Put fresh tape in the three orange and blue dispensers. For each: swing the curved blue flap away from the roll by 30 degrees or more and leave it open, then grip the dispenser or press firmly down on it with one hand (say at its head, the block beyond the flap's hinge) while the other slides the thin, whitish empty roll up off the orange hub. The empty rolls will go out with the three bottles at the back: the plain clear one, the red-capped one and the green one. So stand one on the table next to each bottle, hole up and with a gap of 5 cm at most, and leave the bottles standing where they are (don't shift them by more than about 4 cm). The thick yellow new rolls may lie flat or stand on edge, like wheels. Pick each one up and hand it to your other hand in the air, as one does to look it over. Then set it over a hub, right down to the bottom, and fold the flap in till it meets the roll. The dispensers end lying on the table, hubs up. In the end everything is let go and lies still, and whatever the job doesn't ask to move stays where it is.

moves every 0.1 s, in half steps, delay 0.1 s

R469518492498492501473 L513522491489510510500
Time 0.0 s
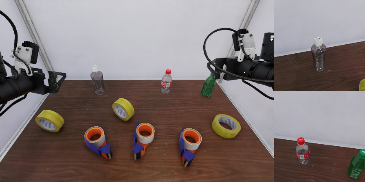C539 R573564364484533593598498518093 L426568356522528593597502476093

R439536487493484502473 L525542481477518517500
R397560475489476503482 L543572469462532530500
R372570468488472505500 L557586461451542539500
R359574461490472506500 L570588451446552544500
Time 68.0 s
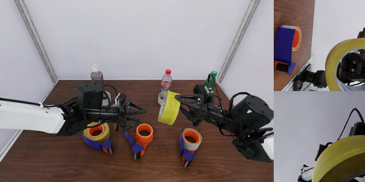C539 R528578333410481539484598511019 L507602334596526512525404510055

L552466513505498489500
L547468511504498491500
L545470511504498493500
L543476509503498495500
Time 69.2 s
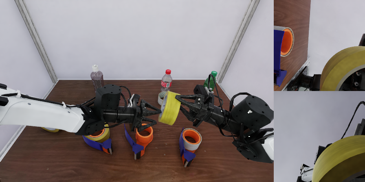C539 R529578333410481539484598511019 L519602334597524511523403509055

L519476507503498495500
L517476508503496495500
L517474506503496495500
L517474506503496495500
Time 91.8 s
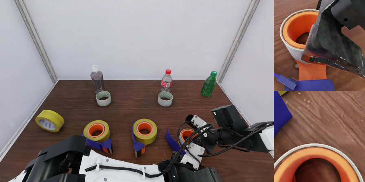C539 R556640334451577541564500577092 L547635312540556573587503450065

L500496500
R500500502500500500479 L500496500500500498460
R500500502500500500479 L500496500500500498460
R500500502500500500486 L500496500500500498471
R500500502500500500494 L500496498500500500488
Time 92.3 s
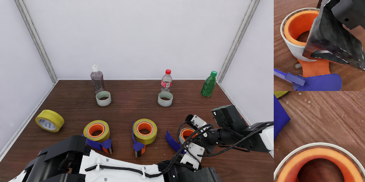C539 R556639334451577540564501577078 L547635313540555573587503450037

R500500502500502500494 L500496498500500500488
R500500502500502500494 L500496498498500500488
R500500502500500500504 L500496498
L500496498
R501482502 L500496498
R500466502 L500496498
R500450502 L500496498
R500444500 L500496498
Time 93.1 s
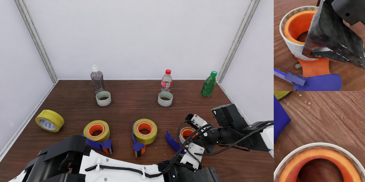C539 R556638334451577540564501577078 L547635313540555573587503450037

R500452498 L500496498
R502462499 L503496497
R503472497 L503496497
R503476497 L503496497
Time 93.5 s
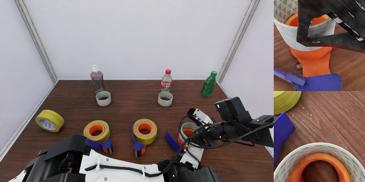C539 R555630335450576541564500577078 L547635313540555573587503451037

R503478497 L502496499
R503478497 L502496499
R505480497 L502496499
R505486495 L502496499
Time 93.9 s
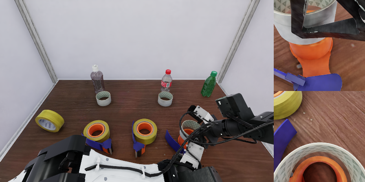C539 R555627335450576541564500577078 L547635313540556573587503451037

R506492493
R506498493
R506498493
R505498495
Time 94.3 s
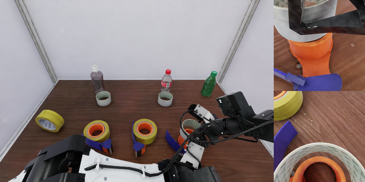C539 R555626335450576541564500577078 L547635313540556573587503451037

R505498497
R505498497
R502498499
hold
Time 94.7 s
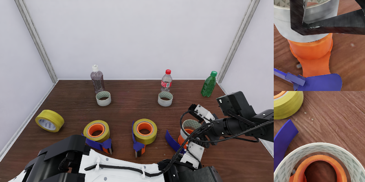C539 R555626334450577540564501577078 L547635313540556573587503451037

hold
hold
hold
R519482531500510500500 L500498500500500498530
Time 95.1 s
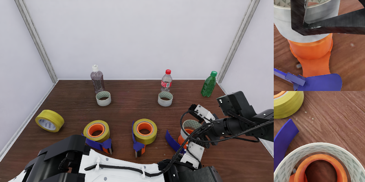C539 R555625334450577540564501577078 L547635313540556573587503450037

R538464563500518500500 L500498500500500498530
R563448604500530500500 L500498502502498499525
R575454623496536499500 L499496504
R583482630492538498500 L497470505
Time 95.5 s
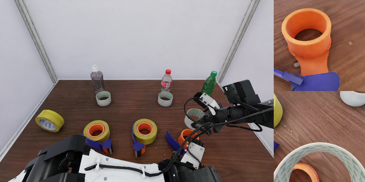C539 R562617346455575549572498569078 L547636312540557571586502449065

R585500632490538500500 L496446507
R586526635490540500500 L474426514501502506500
R587540639492542500500 L454412520497506514500
R586564637494544501500 L408422529490516531500
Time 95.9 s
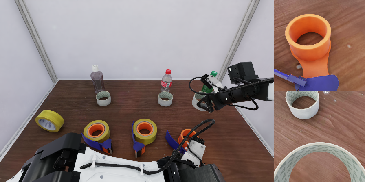C539 R576614369466576555585499553078 L547630312541557571586502449065

R585576638498546501500 L368452542484524548500
R573586621500540502500 L335496550480532565500
R561588604502536500500 L326520548476536572500
R539580569504526501500 L324534537473542578500
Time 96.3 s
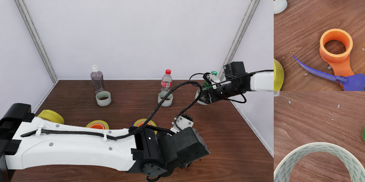C539 R588626387477579557593501537078 L530613319539566564581508442065

R522568543506518501500 L324540527470546579500
R510552525508512502500 L324538522468548579500
R508548516506508501500 L319538523468548579500
R507544506502508500500 L315540522466548580500
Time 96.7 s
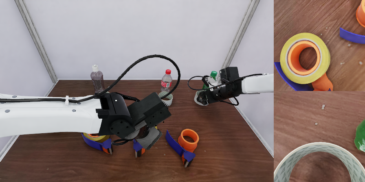C539 R590634394480577560595500531078 L506611328526582551567522429065

R507542498498508500500 L312540520464548580500
R506536493496508499500 L310540517462550579500
R506532493496506501500 L311534515462550579500
R506530493496506501500 L313528516460550577500
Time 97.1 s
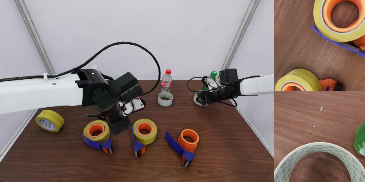C539 R591635395480576562595500531078 L481611336506593537546530416065

R504532491496506501500 L315520516460550577500
R504530491496506501500 L318514519459550574500
R504522493496504501500 L319506523461552573500
R502508499 L318502527461552573500
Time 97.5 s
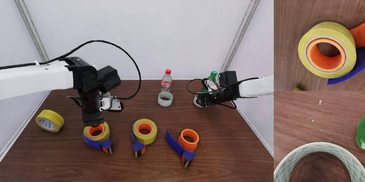C539 R591639394481577561596501529078 L455612342483596523522527406065

R501498504 L318504529461550575500
R500496502 L324504529461548573500
R500496502 L332506529459546572500
L357512520461542565500
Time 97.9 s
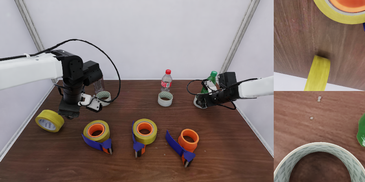C539 R591640394481577561596501528078 L430610349462590519499520402065

L377518513463536559500
L418526500466528545500
L449528491471520534500
L472530489475514525500
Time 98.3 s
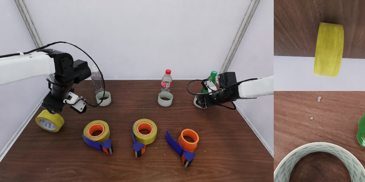C539 R591640394481577561596501528078 L415608353447583518484511402065

L479532486479510519500
L481532485479506518500
L483532486479506518500
L486528488482504514500
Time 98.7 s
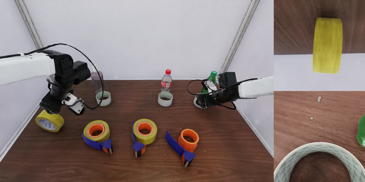C539 R591640394481577561596501528078 L414609353444581518480508402065

L490522491485502511500
L492510490490500506500
L496500493
L497496495
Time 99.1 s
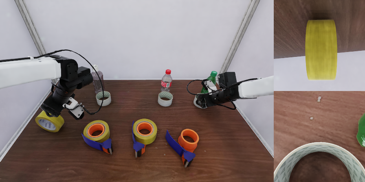C539 R591640394481577561596501528078 L412612352440579513478500402065

L499496498
hold
hold
hold
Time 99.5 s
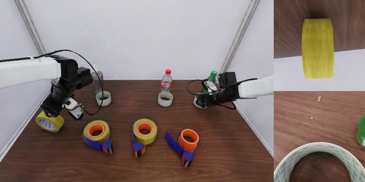C539 R591640394481577561596501528078 L412612351440579512478498403065

hold
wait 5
R500498500500500500515 L495518505502496499505
R500498500500500500515 L485540509502494499505
R500498500500500500512 L477556511502494499500
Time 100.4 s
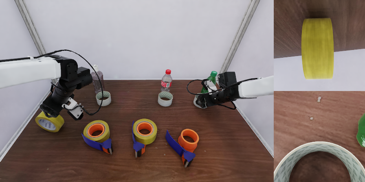C539 R591639394481577561596501528086 L412612351440579512478498402068

L472566512
R502478492 L475560517
R504456484 L481554520
R504428466 L483546520
